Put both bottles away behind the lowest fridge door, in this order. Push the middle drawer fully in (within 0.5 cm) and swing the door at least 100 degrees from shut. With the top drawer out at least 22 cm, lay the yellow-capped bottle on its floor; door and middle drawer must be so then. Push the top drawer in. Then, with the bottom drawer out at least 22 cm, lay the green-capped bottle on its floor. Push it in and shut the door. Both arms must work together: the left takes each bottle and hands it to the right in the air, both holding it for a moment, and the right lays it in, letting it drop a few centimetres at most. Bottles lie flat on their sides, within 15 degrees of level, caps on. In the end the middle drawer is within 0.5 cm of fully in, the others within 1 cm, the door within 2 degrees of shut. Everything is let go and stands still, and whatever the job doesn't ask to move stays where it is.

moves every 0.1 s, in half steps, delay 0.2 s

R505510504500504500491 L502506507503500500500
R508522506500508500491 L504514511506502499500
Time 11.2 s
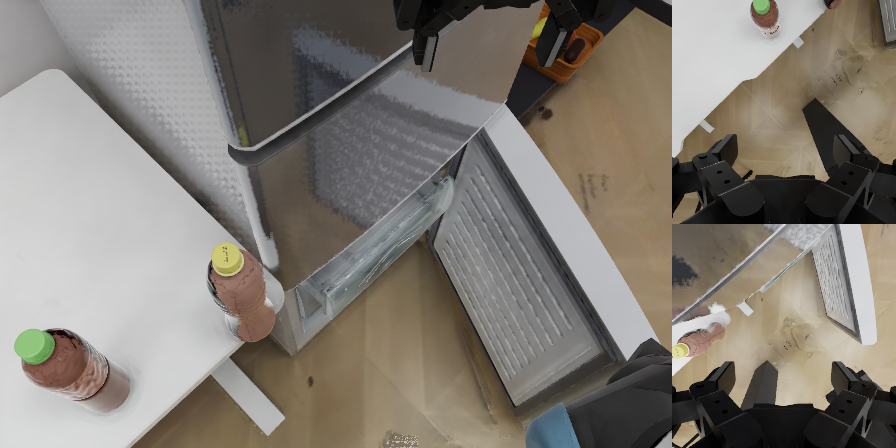C563 R527589328499600498600501507085 L439587241499600500600501504085

R512532507500512500491 L508520516508502499500
R517542508499516502490 L510526520511504499500
R518546509497518500500 L511528521512504497500
R518548509497518500500 L511530521514504498500
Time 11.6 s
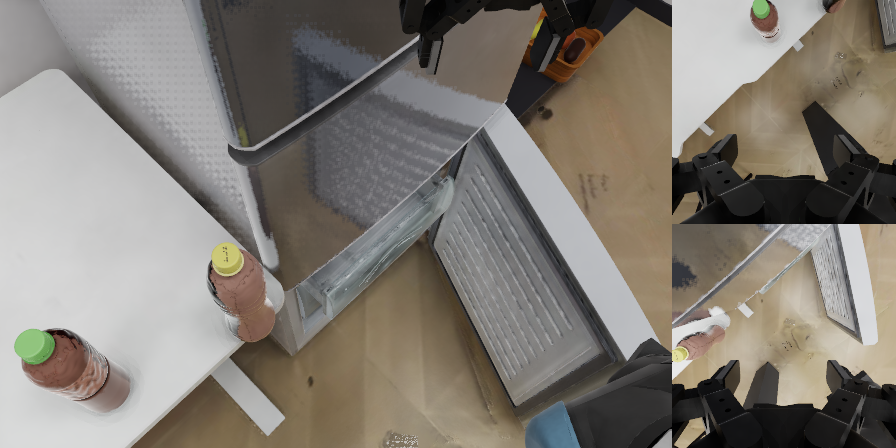C563 R527590329498600499600502504077 L439588242499600502600501504085

R518550509497518500500 L513530523514504498500
R518550509497518500500 L511530521514504498500
R518550509497518500492 L513530523514504498500
R520550510497518500492 L513530523512504497500
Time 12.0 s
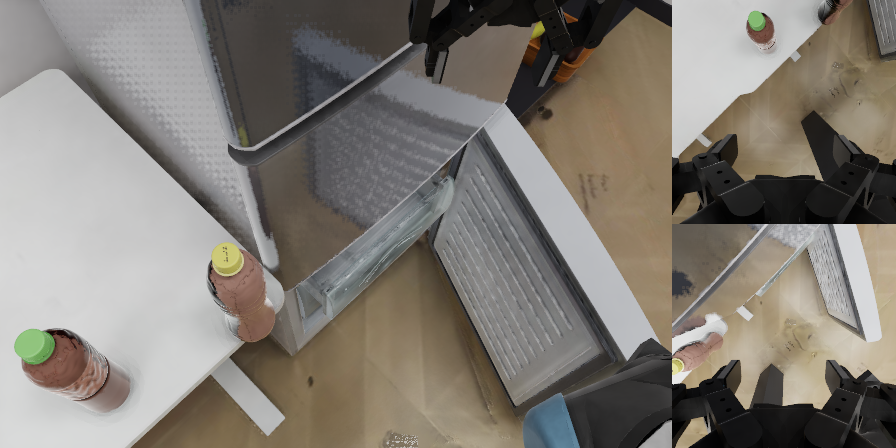C563 R529595330498600498600502497075 L441591245500600508600500502085

R520550510497518500492 L513530523512504497500
R521552509497518500490 L513530523512504497500
R519552508497518500500 L513530523512504497500
R519552508497518500500 L513530523514504498500
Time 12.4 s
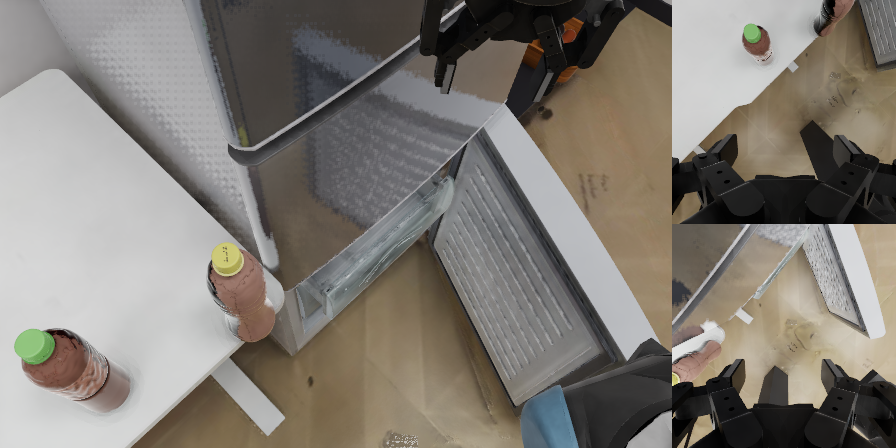C563 R532601332498600498599502489067 L442595248501599514600499501085

R518552509497518500500 L513530523514504498500
R518552509498518499500 L512530520513504500500
R518552509498520499493 L512530520513504500500
R519552508497520500493 L512532520511504499500
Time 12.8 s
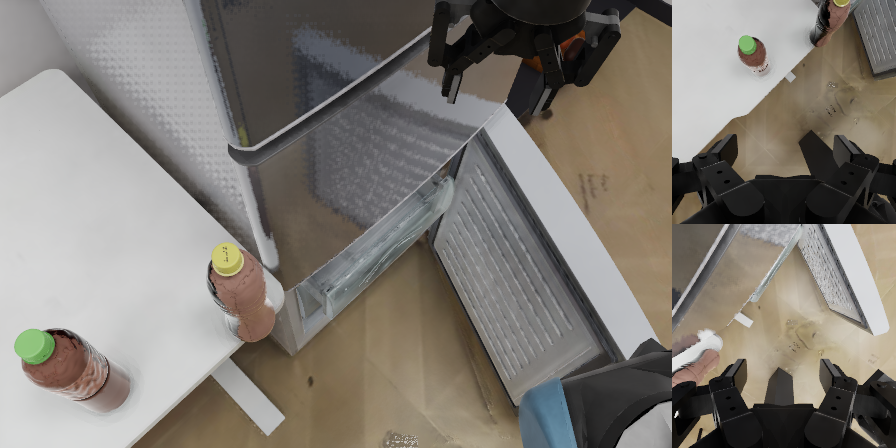C563 R534607333497600498598502482065 L443598251502598520600498499085

R519552508497520500493 L513532523512504497500
R519552508497518500490 L513532523512504497500
R519552508497518500500 L513532523512504497500
R519552508497518500500 L513532523512504497500
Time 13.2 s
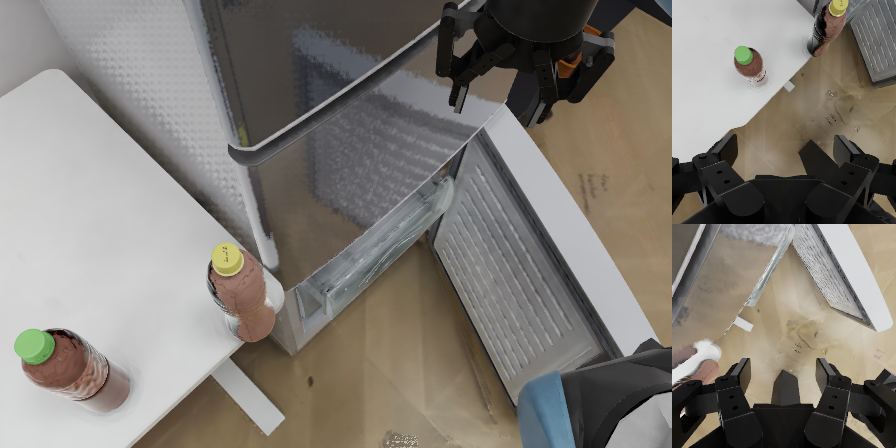C563 R536611334497600498597502475058 L444600254502597524600498498085

R519552508497518500500 L513532523512504497500
R519550508497518500500 L513532523512504497500
R518550509497518500495 L513532523512506497500
R518550509497518500495 L512532520511506499500
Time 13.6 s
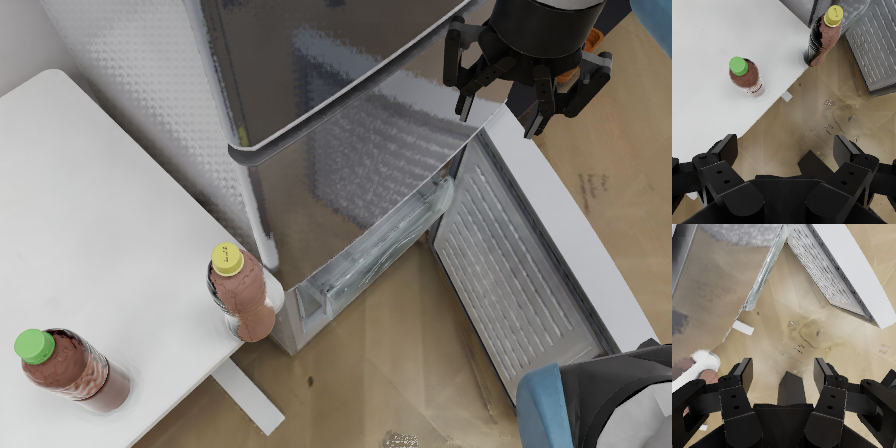C563 R538617336497600498595502469055 L445603257504595530600497497085

R518552509497518500495 L512534520513506500500
R519552508497518500490 L512534520513504500500
R519552508497518500500 L513534523514504498500
R519552508497520500500 L513534523512504497500
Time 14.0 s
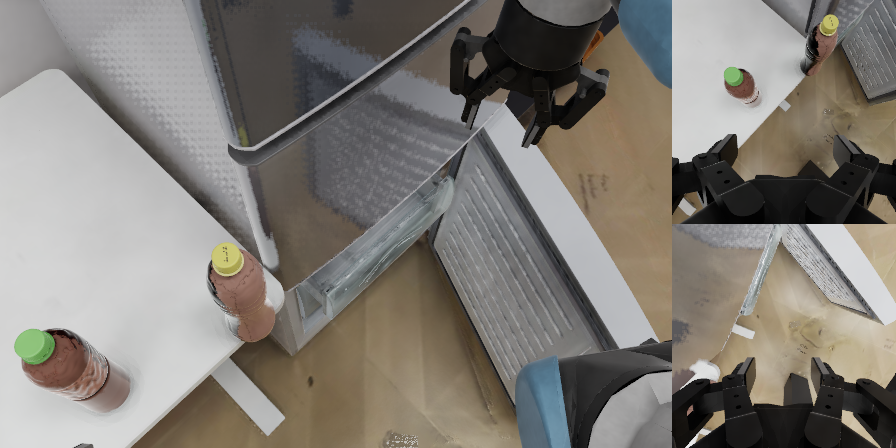C563 R540623338497600497592502461050 L447607260505593536600497494085

R519552508497520500500 L513534523512504497500
R518550506497518500504 L514532521512504497500
R518550506497518500496 L514532521512504497500
R518550506499518502500 L514532521511504499500
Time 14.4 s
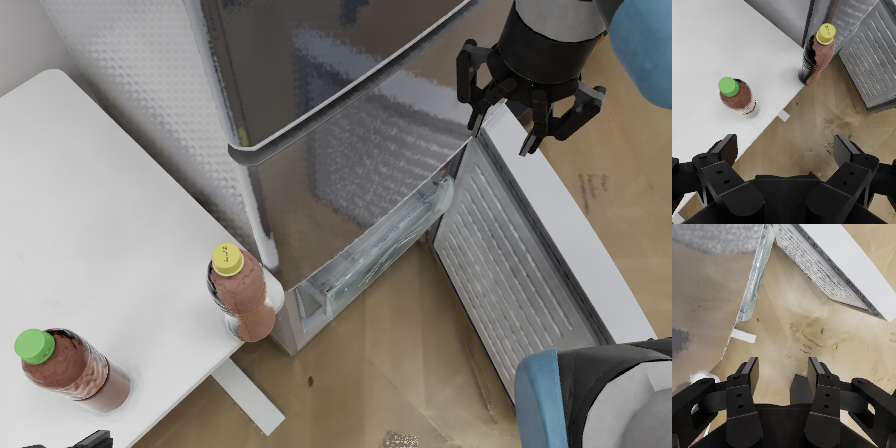C563 R542628339496600497589502455045 L448610262506591541600497493085

R518550506499518502500 L514534521511504499500
R518552506499518502492 L512534520511504499500
R518552506497518500500 L511534521512504497500
R518552506497518500500 L511534521512504497500
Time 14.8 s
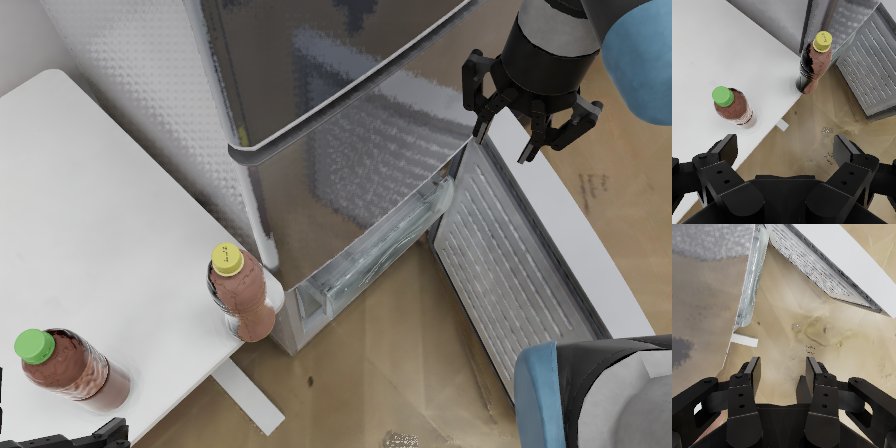C563 R544633340496600498586502449041 L449613265507589546600497491085

R519552508497520500500 L513532523512504497500
R519550505497518500500 L512532520512504497500
R519550505497518500491 L512532520512504497500
R519550505497518500491 L512532520512504497500
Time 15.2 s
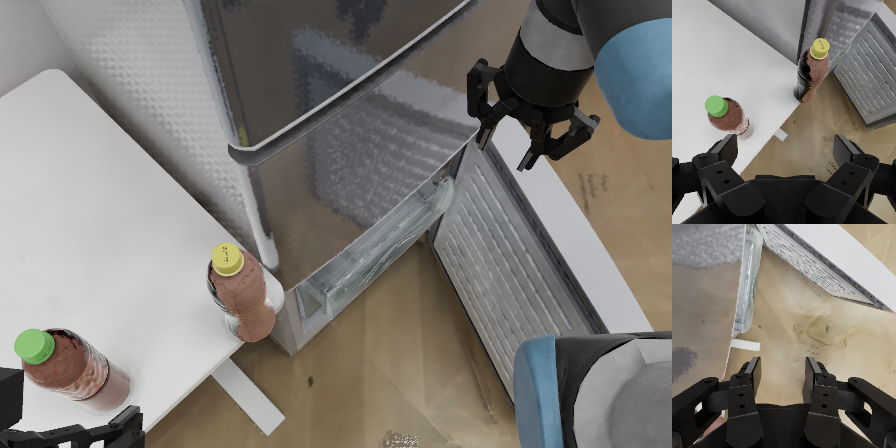C563 R546639342495600498581502442041 L450617269509585551599497489085

R518550506497518500491 L512532520511504499500
R518550506497520500490 L512534520511504499500
R518550506497520500500 L514534521511504499500
R518550506497520500500 L514534521512504497500
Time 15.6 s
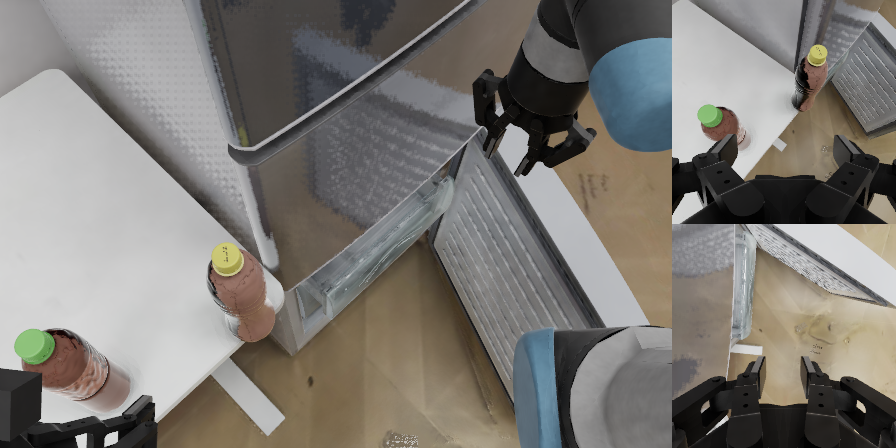C563 R548644343495600497577502437032 L451619271510583555599496488085

R518552506497518500500 L514532521512504497500
R519550505497518500500 L512532520512504497500
R519550505497518500492 L512532520512504497500
R519550505497518500492 L512532520512504497500
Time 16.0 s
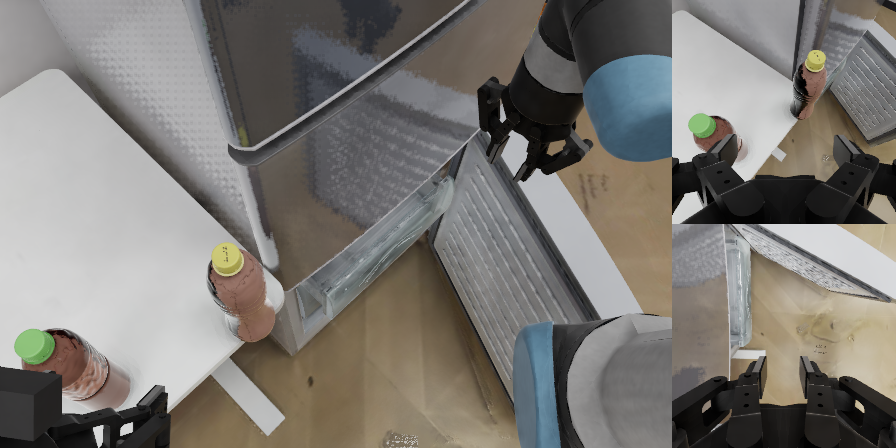C563 R550649345495600497572502431031 L452623274511580560599497486085

R519550505499518502492 L512532520512504497500
R518550506499518502490 L515532520512504497500
R518550506499518502500 L515532520511504499500
R518550506496518502500 L515532520511504499500
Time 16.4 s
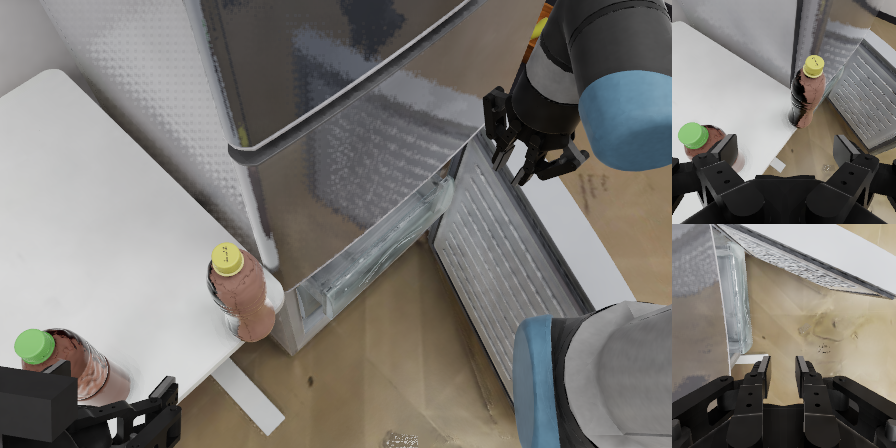C563 R553655346495600498567502425023 L454626277513575564599497484085

R516550505496518502500 L515532520511504499500
R518550504496518502500 L512532520512504497500
R518550504497518500493 L512532520512504497500
R518550504497518500493 L512532520512504497500
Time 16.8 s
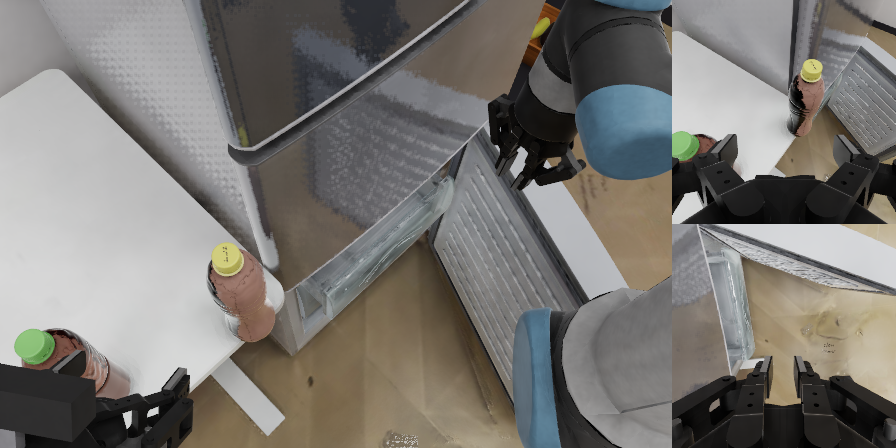C563 R555661348494600497561502421021 L455629280514572568598497483085

R518550504497520500493 L514532518512504497500
R518548504497520500490 L514532518512504497500
R519548505497520500500 L514532518512504497500
R518548506499518502500 L514532518511504499500
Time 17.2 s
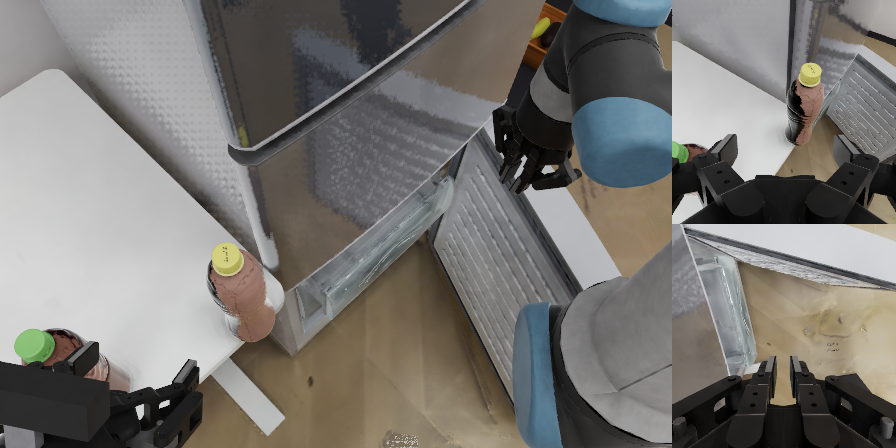C563 R557666349494600498556502417014 L456632283516568572598497481085

R518550506499518502500 L512532520511504499500
R516548505499518502500 L514530518511504499500
R518548504497518500494 L512530520512504497500
R518548504497518500494 L514530521512504497500
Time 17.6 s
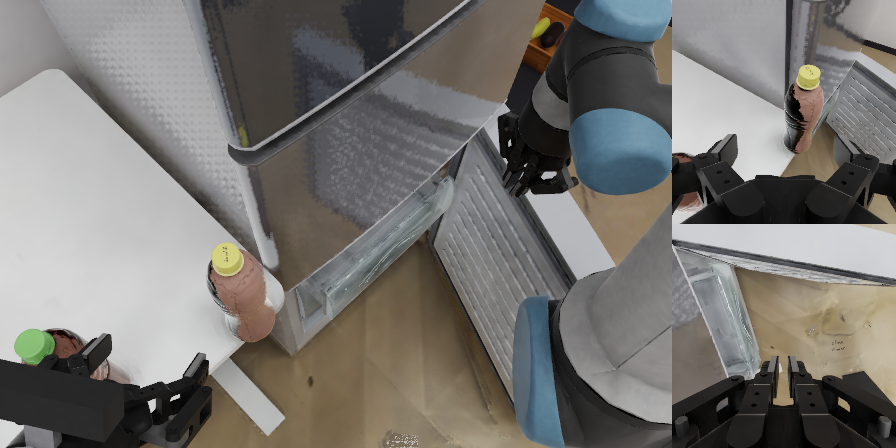C563 R559672351493600498549502413010 L457636286517563575598498479085

R518548504497518500494 L514530521512504497500
R518548504497518500490 L514528521512504497500
R516546502497518500500 L512528520511504499500
R514542501497516500500 L511526519511502499500
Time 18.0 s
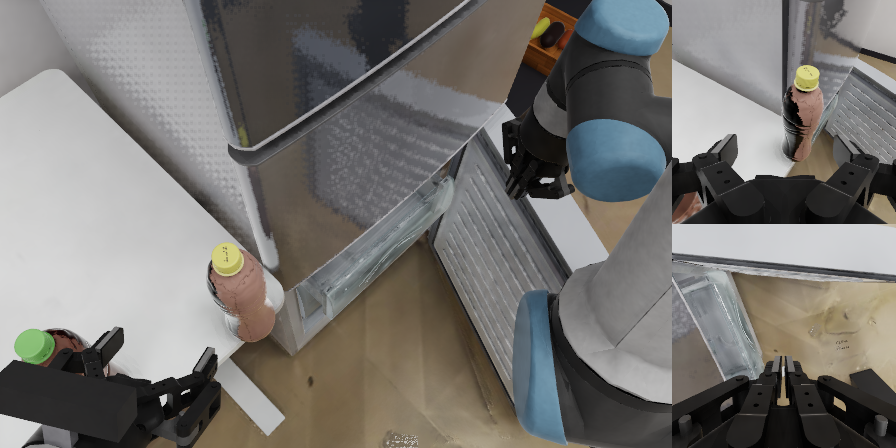C563 R561677352493600498542501409004 L458639288519559579597498478085

R513540503497514500500 L510524516510502497500
R512536501499514502500 L510522516508502499500
R512532501499512502500 L509520515508502499500
R510528503499512502500 L509518512507502498500
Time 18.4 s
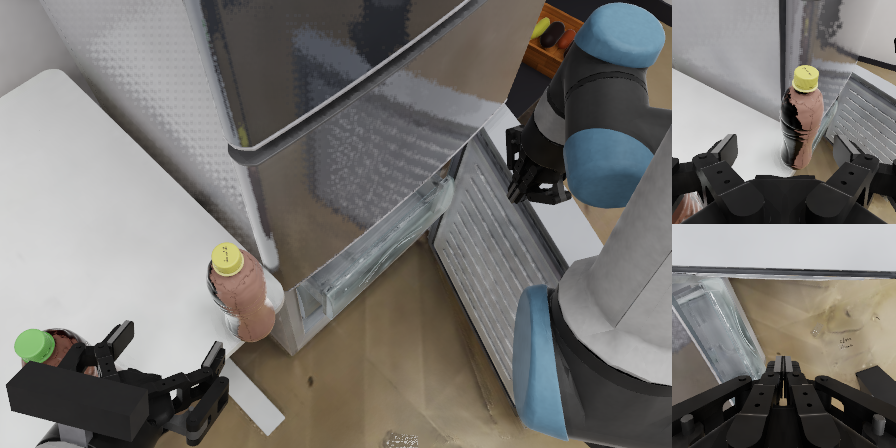C563 R563682353493600498536501407001 L459642291520555581597499477085

R509524502499510502514 L507516511506502499500
R507522501497508500496 L508514509506502499500
R507520501497508500500 L507514508
R507520501497508500500 L507512508504502498500
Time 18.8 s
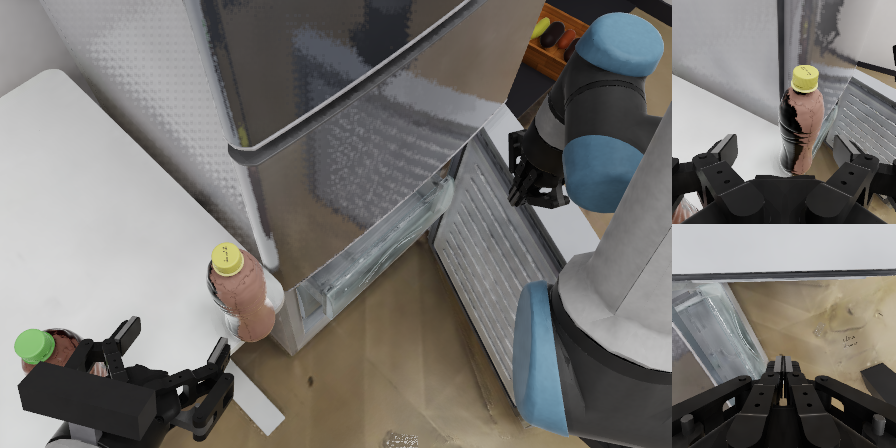C563 R564685353492600498533501406001 L460643292520553583597499476085

R507518501499508502487 L507512508
R507516501499506502500 L505512507504502498500
R506514499 L505510507
R506514499500506500500 L506510505
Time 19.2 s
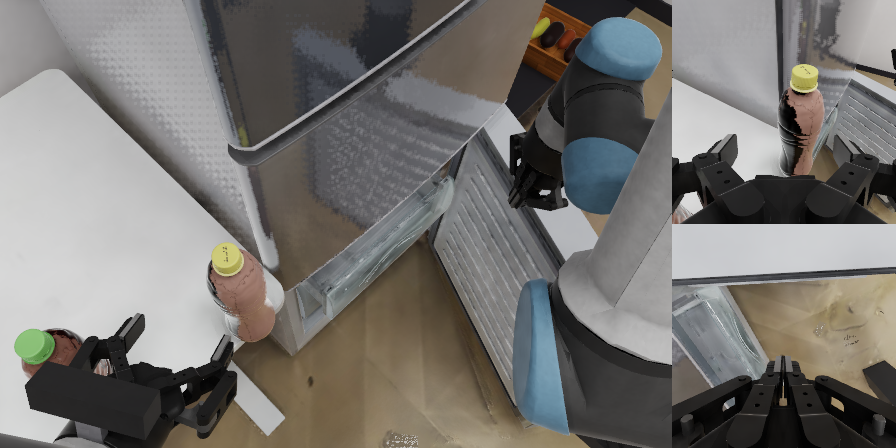C563 R565687354492600498530500405002 L461645293521551584597500476085

R504512501 L505510504
R503512500 L505508504503502500500
R503510500 L505508504
R504510498497504500499 L503508502
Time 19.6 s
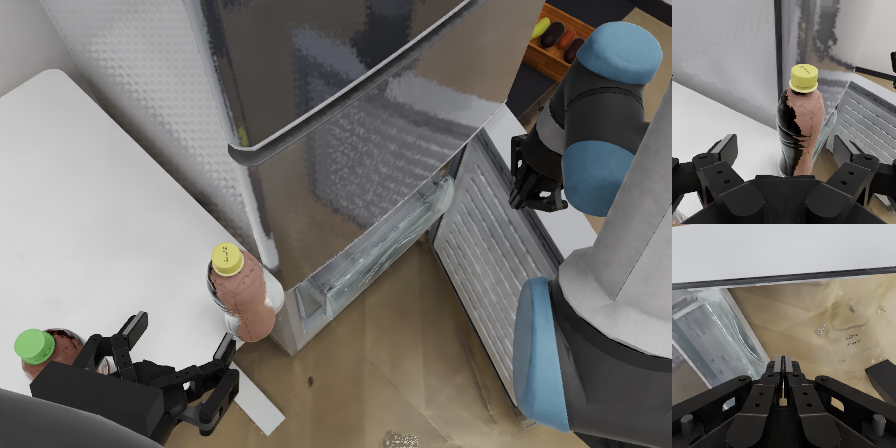C563 R565688354492600498528501404002 L461645294522549584597500475085

R504510498 L503508502
R504510498 L503508502
R504510498499504502499 L503508502501502498500
R504510498 L503508502
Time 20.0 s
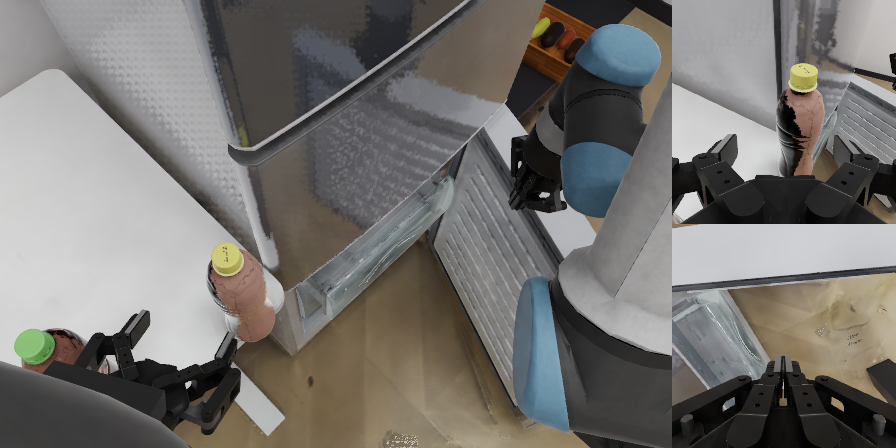C563 R566689355492600498527500404002 L461646295522549585597500475085

R504510498500504500499 L505508504
R504510498 L503508502503500500500
R504510498500504500499 L503508502
R502508497 L502506501
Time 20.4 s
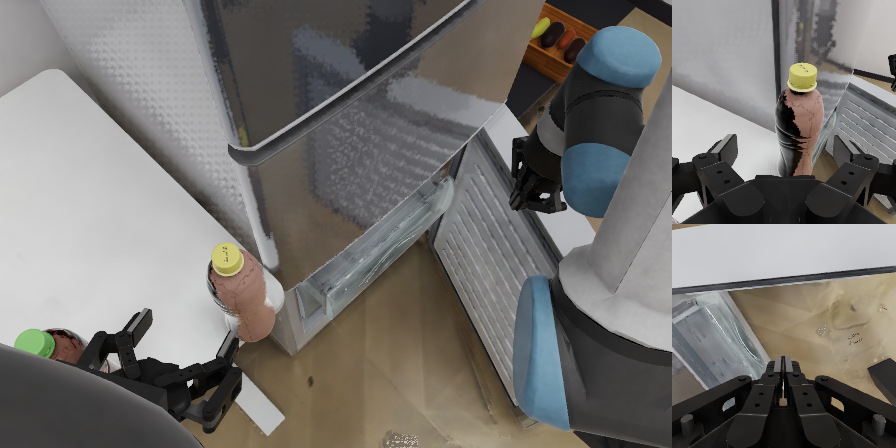C563 R566690355492600498526500403002 L462647295523548585597500474085

R502506497 L503506500
R501504496 L503504500
R501504496 L503504500
R501502496 L501504498
